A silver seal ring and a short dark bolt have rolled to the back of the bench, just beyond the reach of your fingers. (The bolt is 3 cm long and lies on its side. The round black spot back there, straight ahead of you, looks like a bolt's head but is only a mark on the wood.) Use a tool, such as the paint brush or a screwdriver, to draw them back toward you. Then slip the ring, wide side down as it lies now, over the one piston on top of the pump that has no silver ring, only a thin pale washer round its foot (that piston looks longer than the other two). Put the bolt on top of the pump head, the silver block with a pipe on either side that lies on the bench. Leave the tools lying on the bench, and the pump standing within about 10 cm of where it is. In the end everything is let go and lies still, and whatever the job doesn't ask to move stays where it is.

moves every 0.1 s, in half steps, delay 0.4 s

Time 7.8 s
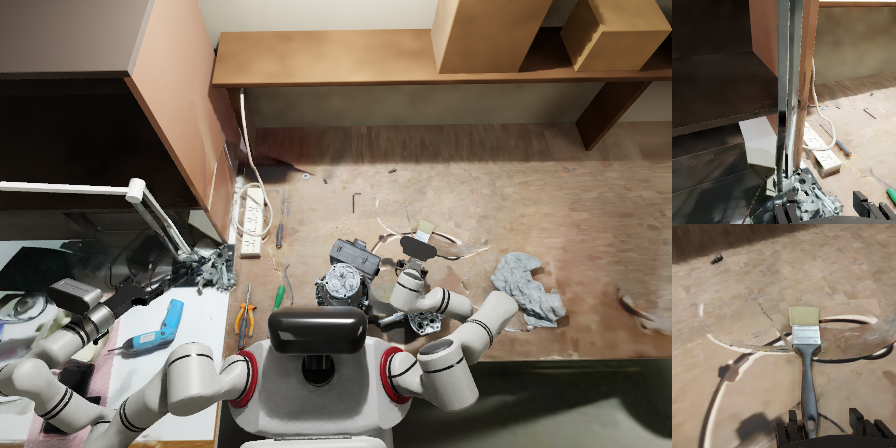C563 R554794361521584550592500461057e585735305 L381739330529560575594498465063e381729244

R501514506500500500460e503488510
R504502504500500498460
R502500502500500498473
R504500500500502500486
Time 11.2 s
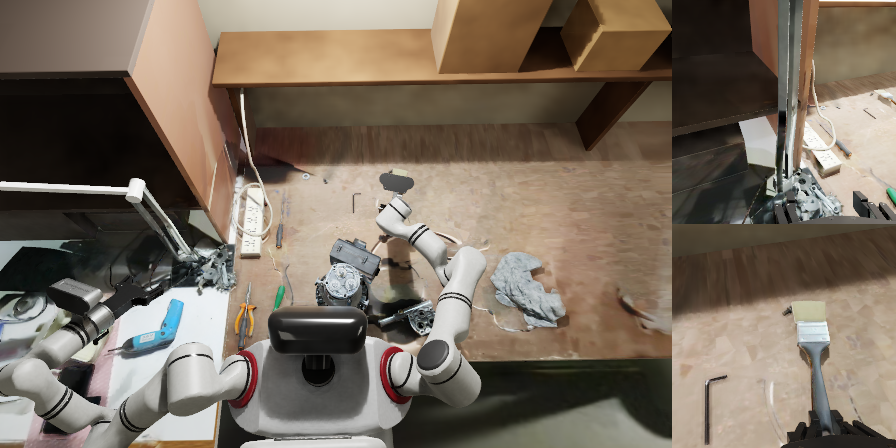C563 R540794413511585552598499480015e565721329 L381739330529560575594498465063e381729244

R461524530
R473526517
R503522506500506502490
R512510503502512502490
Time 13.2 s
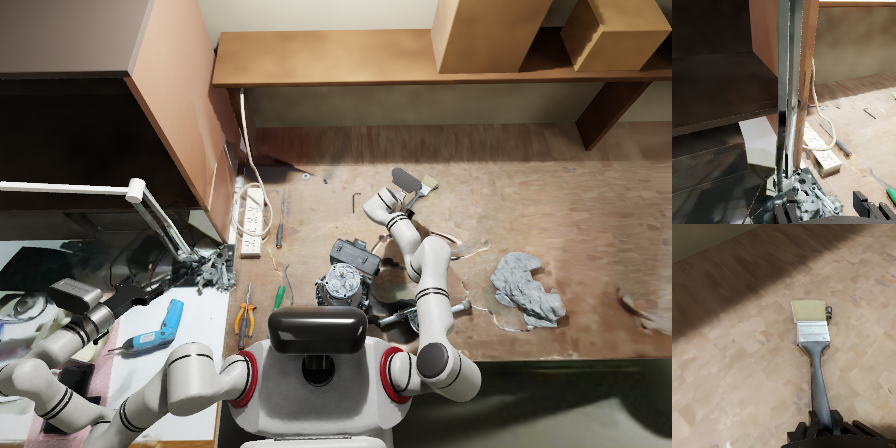C563 R554801414534584541576500436015e547719333 L381739330529560575594498465063e381729244

R533500467500524498490
R531500465500526500490
R531500465500526500490
R529500465500526500490
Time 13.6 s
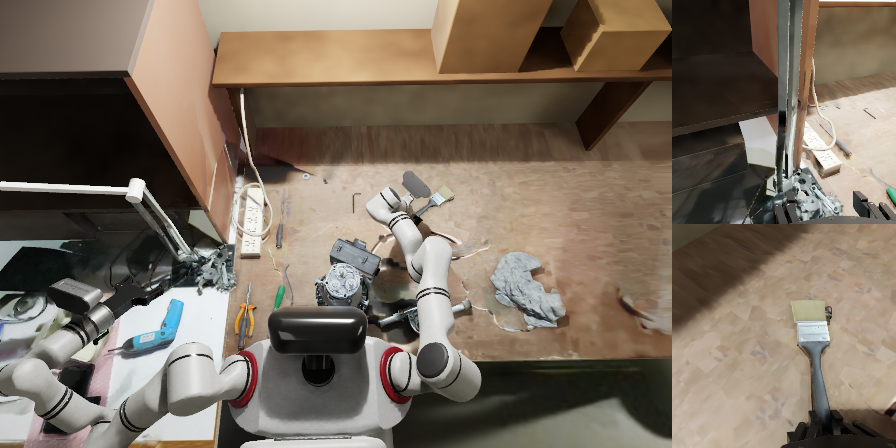C563 R561801409541585534564500423015e547719333 L381739330529560575594498465063e381729244

R523502466500524500490
R521500466500522500490
R517500470498520500490
R516500474498518498490
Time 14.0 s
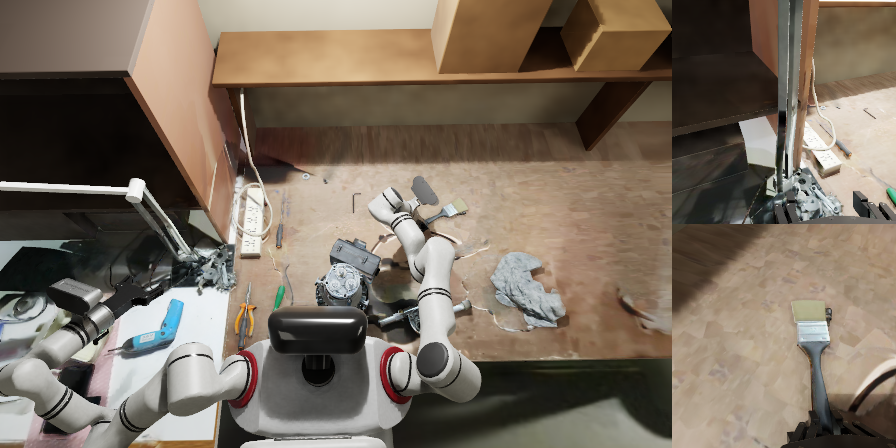C563 R568801401547585525546500411015e549719333 L381739330529560575594498465063e381729244

R503488490500508500490
R495478507500496500490e512494501
R499466510502486500490
R499458508500476500490
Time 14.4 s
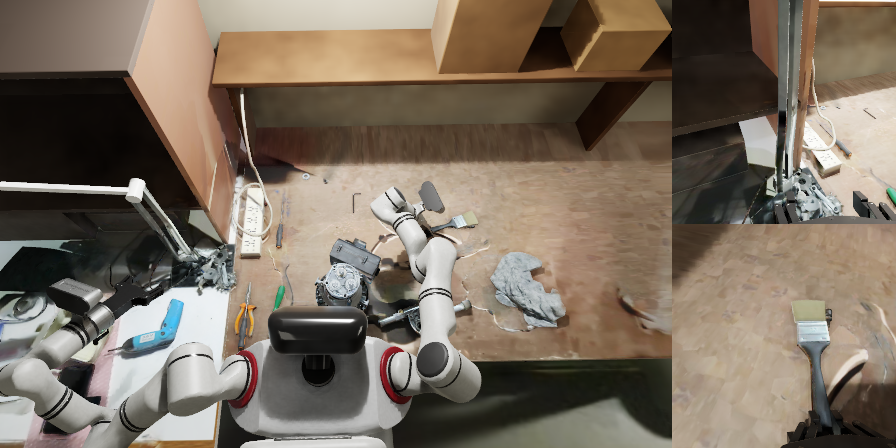C563 R573801394551585517532500405015e550719333 L381739330529560575594498465063e381729244

R510474501500486498490
R512492499
hold
hold
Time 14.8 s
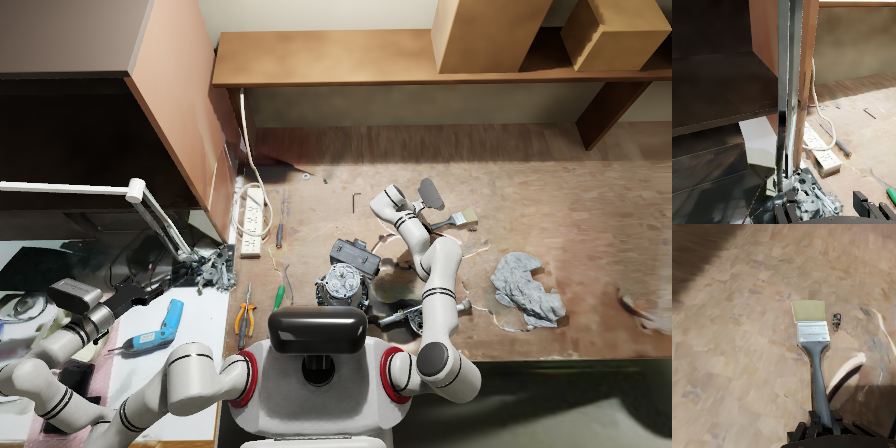C563 R571795395549585520538500407015e553719333 L381739330529560575594498465063e381729244

hold
R493510509500488500490
R484520520500476500490
R484526520500476500490
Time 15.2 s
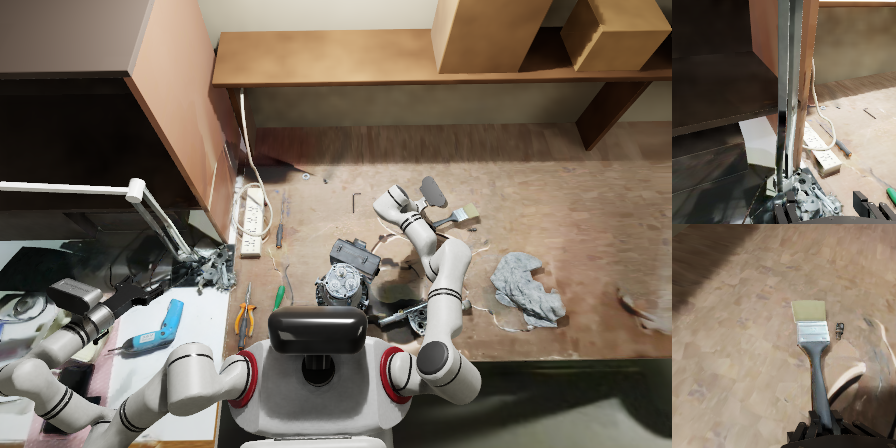C563 R572793395549584522541500409015e558719332 L381739330529560575594498465063e381729244

R487526515500480500490
R491526509500490500490
R496528502
R498518500500498500522
R498506500500498502522
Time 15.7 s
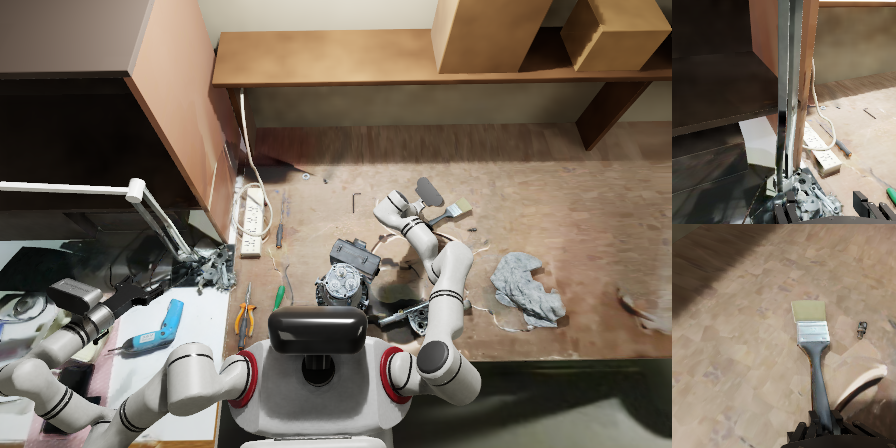C563 R570797399546584529553500415015e559721331 L381739330529560575594498465063e381729244

R498500500500500500517
hold
hold
hold
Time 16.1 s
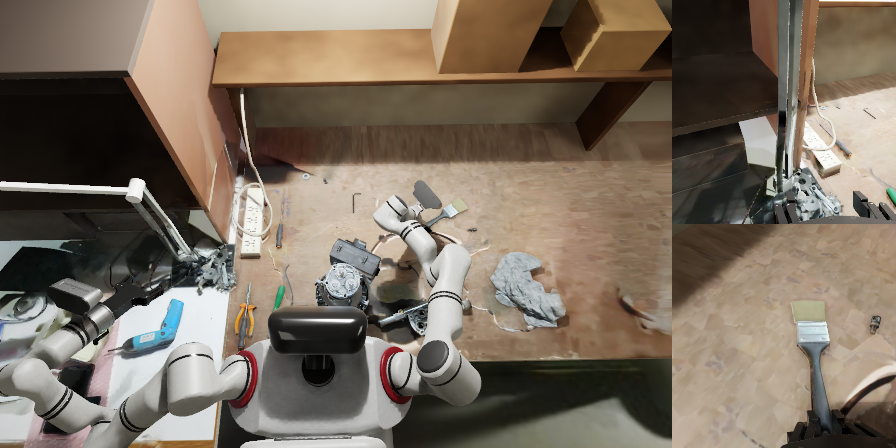C563 R569801399545584530556500417026e558723330 L381739330529560575594498465063e381729244

hold
R498484498
R498468498
R504460500500492502500
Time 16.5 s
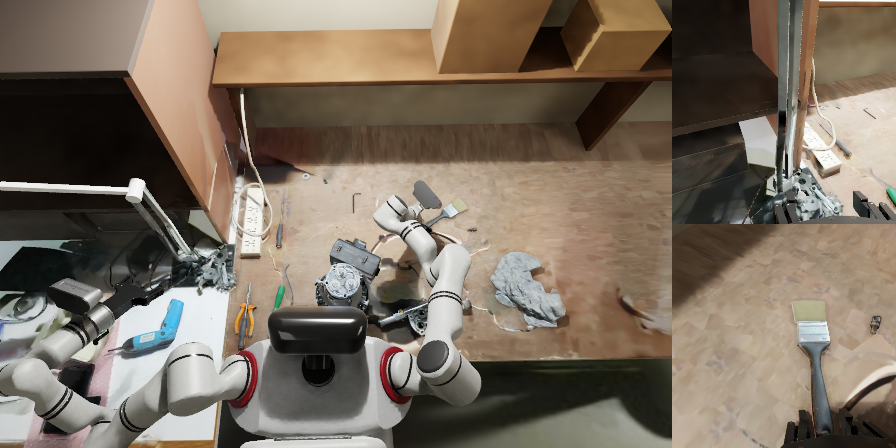C563 R569801399545584530556500417035e559722330 L381739330529560575594498465063e381729244

R514462497500486502500
R535480493498478500500
R548496494498470500500
R554502495498468500507
R554502495498468500507
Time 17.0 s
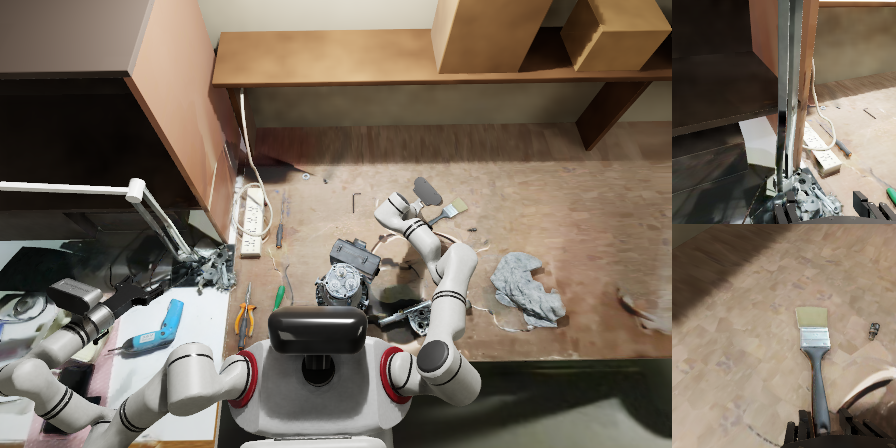C563 R568795399543585532560500420035e563721329 L381739330529560575594498465063e381729244

R550502495498468502506
R550502495498468502500
R550502495498468502500
R548502496498468502500
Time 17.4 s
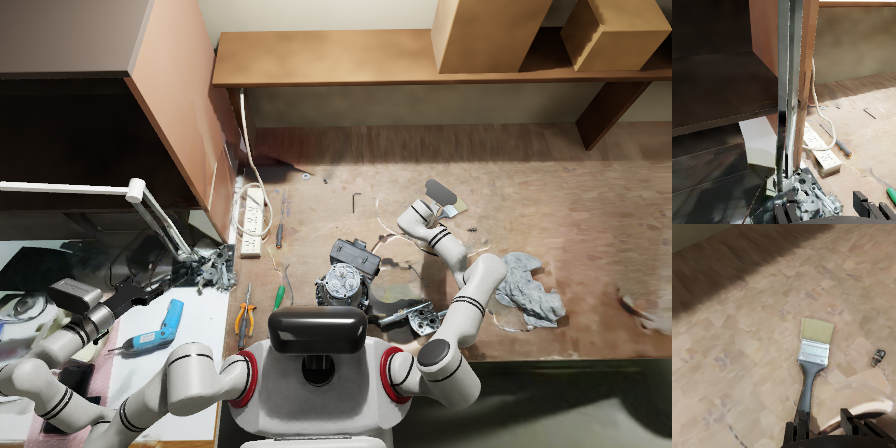C563 R577794398535585539577498436040e578720323 L381739330529560575594498465063e381729244

R548502496498468502506
R550500495498470502506
R552500495498470502506
R550502495500470504500
